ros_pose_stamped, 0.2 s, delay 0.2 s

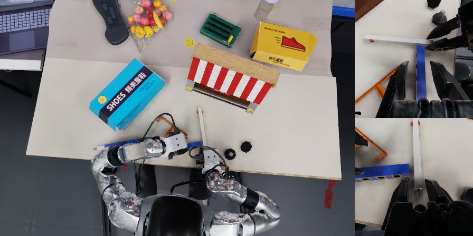R 229 -80 17, 74 21 -64, 28 -96 1, 27. L 232 -1 54, 27 -71 -65, -93 -37 1, 35. Camera 154 24 919, 19 3 -98, 17 -99 1
right_pose: {position: {x: 0.2285, y: -0.0795, z: 0.0166}, orientation: {x: -0.896, y: -0.133, z: -0.420, w: 0.054}}
right_gripper: {position: 0.0269}
left_pose: {position: {x: 0.2318, y: -0.0007, z: 0.0539}, orientation: {x: 0.752, y: -0.509, z: 0.344, w: 0.241}}
left_gripper: {position: 0.0352}

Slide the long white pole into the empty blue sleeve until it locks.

right_pose: {position: {x: 0.2266, y: -0.0788, z: 0.0113}, orientation: {x: -0.899, y: -0.132, z: -0.414, w: 0.057}}
right_gripper: {position: 0.0258}
left_pose: {position: {x: 0.2319, y: -0.0007, z: 0.0538}, orientation: {x: 0.752, y: -0.508, z: 0.344, w: 0.241}}
left_gripper: {position: 0.0339}
